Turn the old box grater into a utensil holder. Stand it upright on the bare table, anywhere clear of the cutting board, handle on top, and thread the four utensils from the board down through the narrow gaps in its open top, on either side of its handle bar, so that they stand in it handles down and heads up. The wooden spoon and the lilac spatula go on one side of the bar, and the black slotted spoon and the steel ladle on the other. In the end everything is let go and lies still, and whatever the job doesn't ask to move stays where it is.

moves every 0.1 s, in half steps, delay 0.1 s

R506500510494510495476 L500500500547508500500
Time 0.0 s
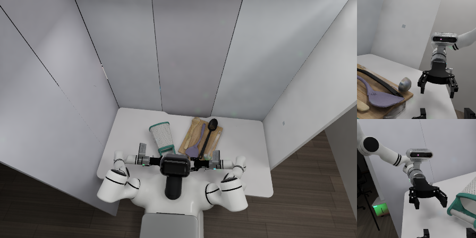C557 R524802360405528509516523596062e578749317 L501800361599517500505470405062e434751325

R515502519488520489476 L500500500593516499500
R512502515487524491484 L500500500604518500500
R511504514487524491500 L499502502604518500500
R512504515487524491500 L499500502604516500500
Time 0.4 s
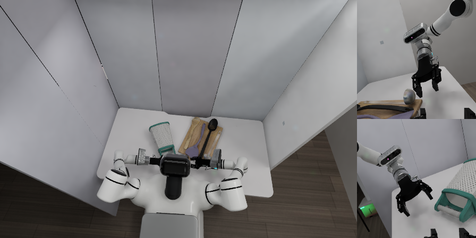C557 R528802364409536520531529591038e573753310 L501800361599517499493535407062e434751325

R513504518486524488500 L499500502604516500500
R515504519486524488500e484510458 L500500500605518498500
R513502518488522489500e502508449 L501500498602518499500
R520502522488526489500 L498500504604518500500
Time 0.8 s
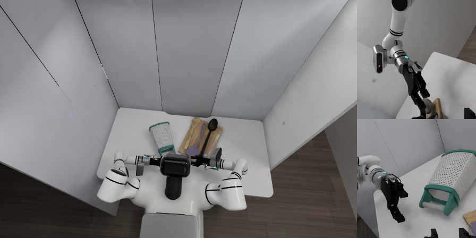C557 R530802368416545529546534582038e568755304 L501800360599516499485587453062e434751325

R524504524487526486500 L499500502606518501500
R518504521486524488500 L499502502604516500500
R519504519488524489500 L500500500605516498500
R521504520489524487500 L494506503569512511482
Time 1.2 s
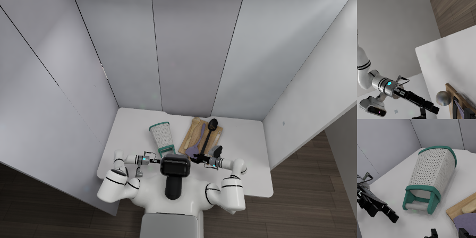C557 R534803373427557539565537567038e568756296 L501799361599517499485590542062e433751325

R523504521487524486500 L487510511536504521482
R520504522487524486500 L491510504531502523487
R520504522487524486500e508498489 L493512501528500524500e504518441
R520504522487524486500 L491512504528500524500e497512444
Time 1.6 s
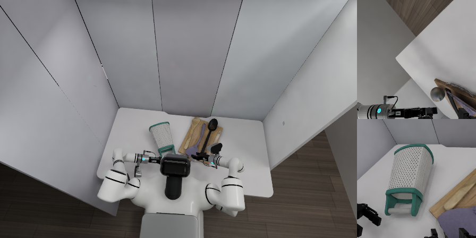C557 R537803378440567544578537550038e568756292 L498801363595531502476568569044e436754317

R526504523487524486500 L485510512531498523500
R518502523489524487500 L485512512530500525500
R516500522489522487500e511498513 L486512509528500524500
R519500524489522487500 L488510510528500524500e488502453
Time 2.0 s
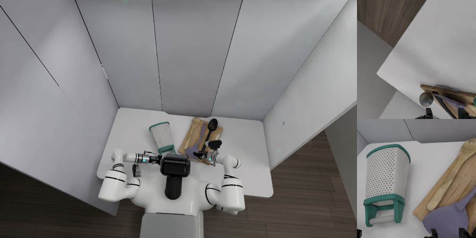C557 R542804382455576546589534530038e568756294 L496803365588546510467547582044e436756307

R523500525488522485500 L486512509528500524500e481500450
R516500522487522486500 L477510515530498525500
R513498523489520487500e517494541 L477514513532498526500
R516498522487520486500e522492545 L486510511530500525500
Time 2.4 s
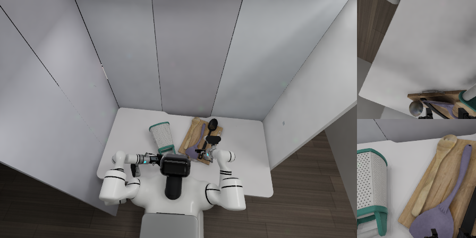C557 R546804386470584545595528511038e568755300 L493805367579557521461521590044e435757298

R524500524488520485500 L486512511528498524500e486494452
R521500524488522485500 L485510512530500525500e478490450
R516500522487522486500 L473512513529498526500
R513498523486522488500e514478564 L476512512529498526500
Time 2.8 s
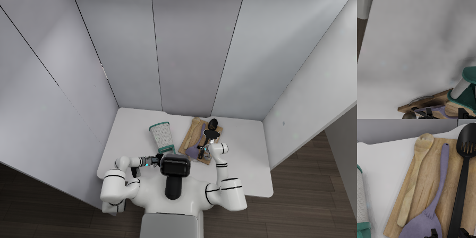C557 R550805390486591540598519491038e569753310 L491807369569564533461494592044e435756289

R513498523486522488500e522472566 L485510512529498522500e496488451
R516494517494510490500 L489506508516498513500e475488471
R512494515496508491500 L480508508515498515500
R514500512491514491500 L482508509520500517500
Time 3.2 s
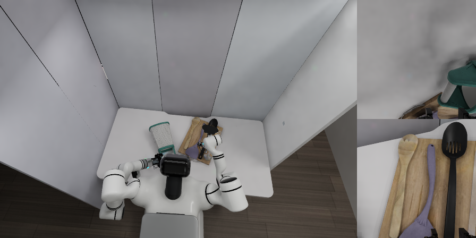C557 R552805394497594534597511478038e571749321 L489809371560567544463474589044e434754281

R511498517493514492500e517472545 L488506505518500514500e485488472
R505496512496508495500e531476532 L491502504510498507500e468488488
R512494511498504495500 L487502504511500510500
R511498510497508494500 L488504505512500511500
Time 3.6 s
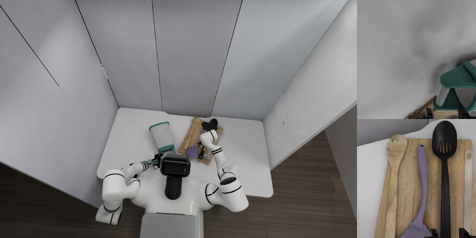C557 R554805396503596529595506469038e573745327 L487810372555566551466462586044e432752277

R507500508494510495500 L493504505512500511500e480490490
R506498510496508495500e515472532 L492502507512498511500e475490492
R506498510496508495500e521468533 L486504506514500512500
R512496511497504496500 L491502504508500506500
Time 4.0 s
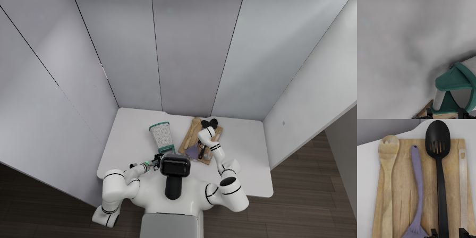C557 R555806397508597525593501463038e573742332 L486810373550565557469452582044e430750275

R505494507 L496504500
hold
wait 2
R503528506 L511520517
R510558512 L525540534
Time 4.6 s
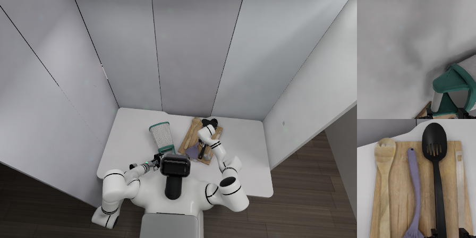C557 R556805398510597524592500462038e574740334 L485810373549565558470450581044e430750274

R508546506 L527524530e494514542
R503540506e513492505 L527518530e484510544
R504548513e513488509 L521530533
R511546514 L524532533
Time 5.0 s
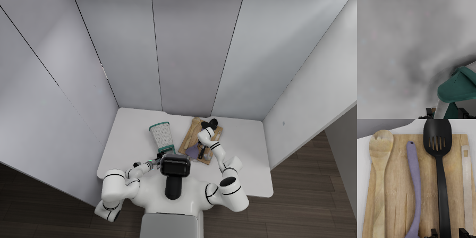C557 R557816400510597524593500462038e575740334 L490818379548566558470451581044e430753282

R506540514 L529520531
R498530508 L522514523e492506537
R499520506e502490510 L517508515e483502532
R497510505500500500462e506490510 L503504511503504504460
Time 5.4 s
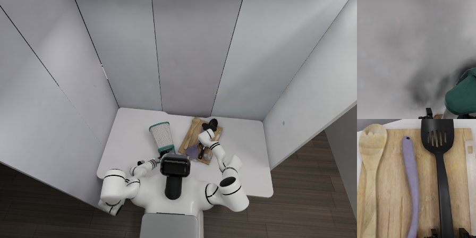C557 R559824402510597524592500462038e575739334 L494823384549565558469451581044e431755289

R502500505500502500462 L500500504501502503460
R501498503502502501475 L500500500500502500469
R500500500500500500480 L500498500500500500483
R503500499500500500480 L500498500500500500482
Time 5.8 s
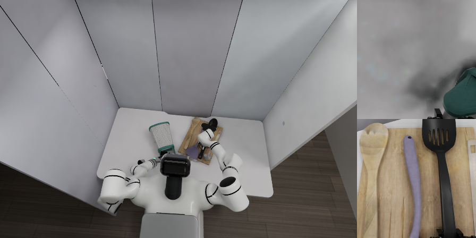C557 R559824402510597524592500461021e575738336 L494824385549566558471450582018e429755291

R502500501500500500480 L503498499500500500482
hold
hold
R499478502 L502472501499500497490
R499456502 L501446503
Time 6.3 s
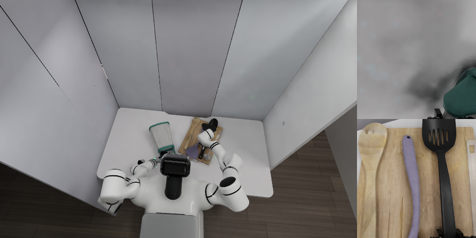C557 R559824402510597523592500462021e576738336 L494823384549566557471451582018e429755292

R501444503 L498424517489494487490
R502446501 L495418522477488479490
R499444502507494499490 L500416525474490475490e452488570
R495440502512490499490 L506418523474492475490e445482580
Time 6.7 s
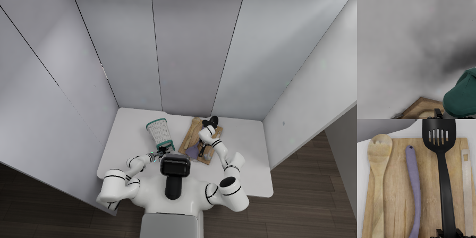C557 R558815402510597524592500462021e578736337 L493811387551567554462462584018e428755294

R497454496512486499490 L497424528477492479490
R498466499513484500490 L499424529477492479490
R501486498507490499490 L504456513487498486490
R501484498509490500490 L502458517487496486490
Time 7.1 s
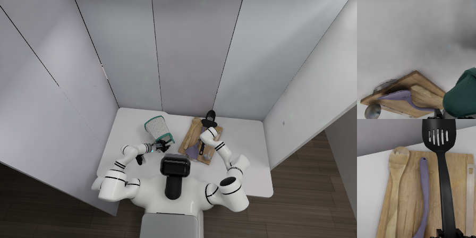C557 R556804403505594534596504473021e584737333 L494794392560566544450488586018e419751309

R493474501513484500490 L499450520475490478490
R493470501515482501490 L500436530474488475490
R493470501515482501490 L501442523474490475490
R493470501518482500490 L500446525474490475490
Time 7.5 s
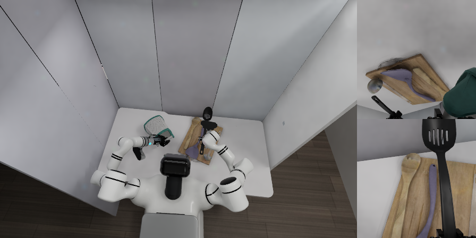C557 R554798403500590543599507485021e588738329 L493785396567564538443511581018e417748318

R493470501518482500490 L500450527473488475490
R493472501515482501490 L500454525474490475490
R493470501515482501490 L500458525474490475490
R491470500515480501490 L500462527473488475490
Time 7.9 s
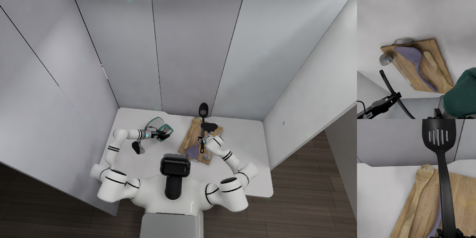C557 R551793403494585552600509498021e593738324 L493776400574559532441534573018e416744325

R491470500515482501490 L500464525473488475490
R493470501515482501490e519504467 L500470525473488475490
R488470501517480502490e518504465 L500474527473488475490
R489470499517482502490 L500482527473488475490
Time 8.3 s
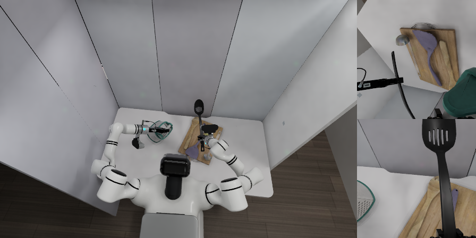C557 R549786403485579560599508514021e598738318 L493770405581551528443559558018e417742331

R491472500515482501490 L500484525473488475490
R491472500515482501490 L500492525473488475490
R491470500515482501490 L502496526474488473490
R491470500515484501490 L504502522474490475490
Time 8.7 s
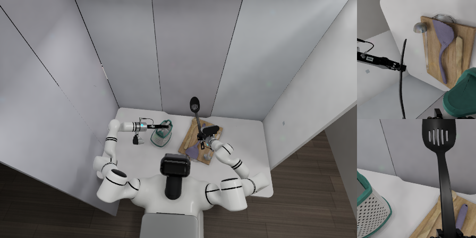C557 R545779403474570567595507530021e603737311 L491769411588540527452580536018e419739336

R493476501512486502490 L504502518480492478490
R494482499510488503490 L503500515484492483490
R500490500504494500490 L504498509491496491490
R500492500504496500490 L504500505497500494490
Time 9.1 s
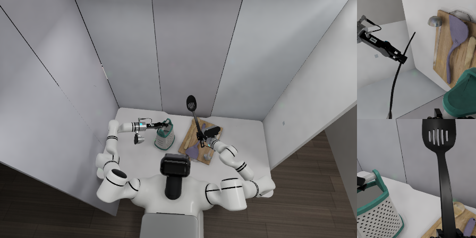C557 R544774403466564569592505540021e607735307 L491771414590533528461590521018e422738339

R496490500504494500490e502502492 L504502505498500495490
R496488500504494500490 L503506504496498495490
R496488500505496503490 L503502504
R496488500506494501490 L503504504497498496490
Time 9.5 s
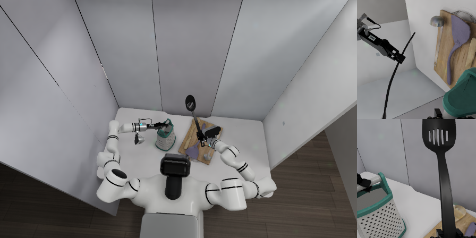C557 R543773403464562570590503544021e608734306 L491772414591531527463591519018e423737340

R497490501504494500490 L503504504498498495490
R499494502 L503502504
hold
hold
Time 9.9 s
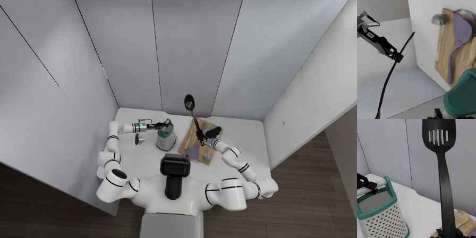C557 R542771403461560570588503547021e609733305 L491773415591529528465592517018e424737341

hold
hold
L503500499498500499514
L501500498498500499514
L501500498500500500513
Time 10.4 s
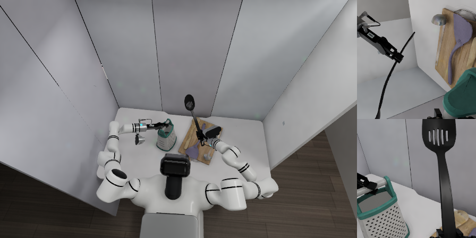C557 R542771403461560570588503547021e609733305 L492773415591529528465592517023e424737341

hold
hold
hold
hold
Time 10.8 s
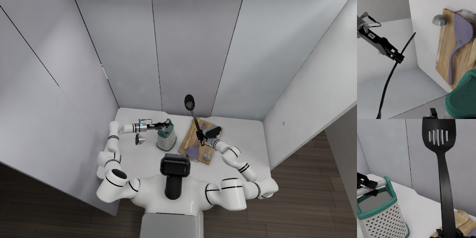C557 R542771403461560570588502547021e609733305 L492773415592529528465592517031e423737341

L471490494
L445480485
L428476483
L450484488
L492460507510502516508
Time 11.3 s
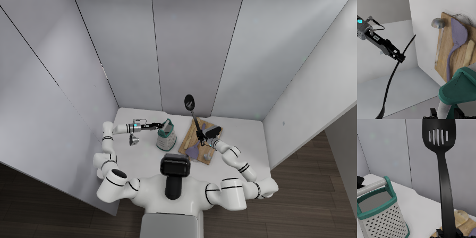C557 R542771403461560570588502547021e609733305 L482770412591529528465592517031e419736339

L521430520517506527508
L543416534526506532506
L558428537524506535500
L569422540525506534500
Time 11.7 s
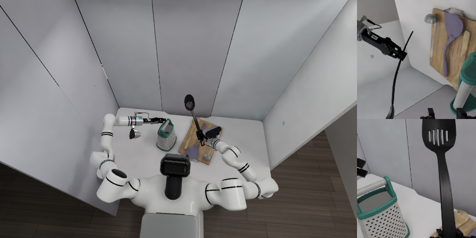C557 R542771403461560570588502547021e609733305 L488757416586542529450582527039e417732341

L568422542525506534500
L570420543527506534500
L570418543527506534500
L570416543527508534500
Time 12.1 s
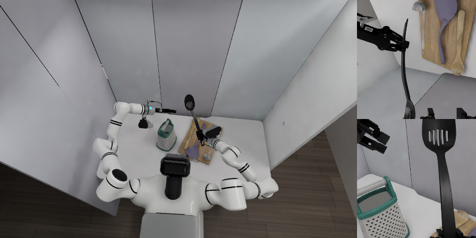C557 R542771403461560570588503547021e609733305 L502743424575557534434563541039e422720352

L570416543525506534500
L543446525515504519500
L517476507506502505500
L495502502
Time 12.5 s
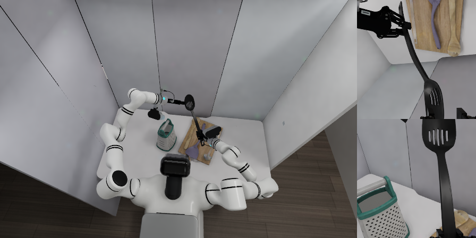C557 R542771403461560570588503547021e609733305 L514730430566564539427545551039e432706361

L496500500
hold
hold
hold
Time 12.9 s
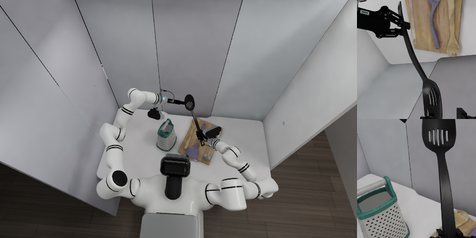C557 R542771403461560570588502547021e609733305 L513731430566564540426545550039e433706361

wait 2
L517520515
L533540531501502498500
L533530519
L532522512
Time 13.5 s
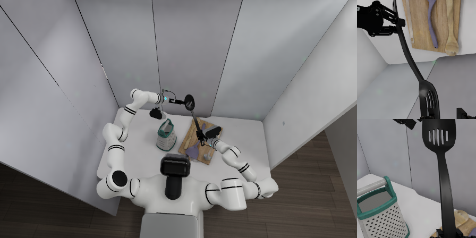C557 R542771403461560570588502547021e609733305 L515735434566564540426544551039e435706362

L536524517
L534526513
L526516507
L513506505500500500460
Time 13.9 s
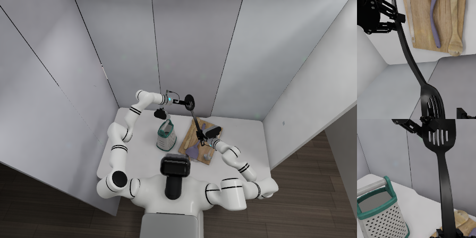C557 R542771403461560570588502547021e609733305 L521740437566564539427545551039e440707362

L506502501500500500460
L504498500500502500473
L504500500500500500493
hold
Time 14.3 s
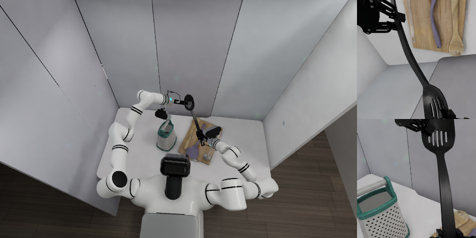C557 R542771403461560570588502547021e609733305 L522741437566564539427545551003e442707362

hold
hold
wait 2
R498500499500500500518
R498500499500500500518
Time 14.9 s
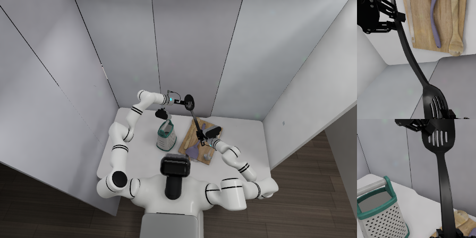C557 R542771403461560570588502547021e609733305 L522741437566564539426545551003e442707362

R498500499500500500515
hold
hold
hold
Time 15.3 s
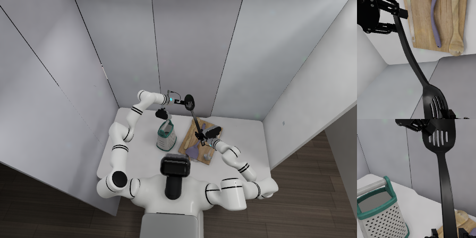C557 R542771403461560570588502547037e609733305 L522741437566564539426545551003e442707362

hold
R511482479
R524464458
R527472465
R518502473492510498500 L497486485513508509497
R508516477488518498500 L493472469527514518497
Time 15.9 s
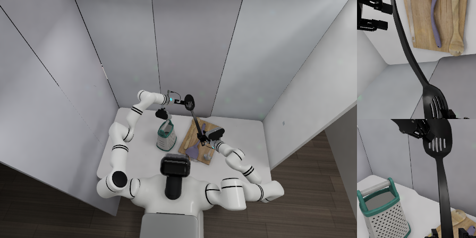C557 R545766398461559570588502547037e612730301 L522741437566564539426545551003e442707362

R495532488486524497500 L488468467532514521497
R484546501483526498500 L483472471531512523497
R477550506482526500500 L484470469531512523497
R477548506482528500500e415550551 L487466468532514521497
